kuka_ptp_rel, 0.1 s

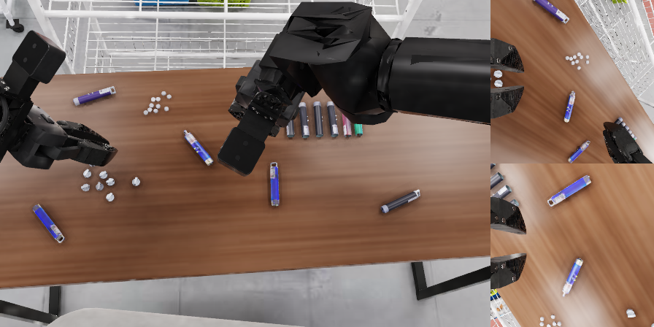R joints -93 -27 123 -89 0 3 48, 502 -81 98, 15 10 -98, 49 85 16, 27. L joints -58 55 -72 -98 72 55 -16, 463 147 109, 17 -54 -83, -72 -64 27, 19. Camera 145 -10 901, 34 -6 -94, -6 -100 5

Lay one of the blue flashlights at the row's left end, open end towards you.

R: PTP_REL {A1 1.00, A2 0.36, A3 -1.61, A4 -0.69, A5 -2.63, A6 4.12, A7 -0.10}
R: GRIP(27.8)
L: PTP_REL {A1 0.91, A2 0.79, A3 0.30, A4 -1.85, A5 0.28, A6 -1.59, A7 1.38}
L: GRIP(19.8)
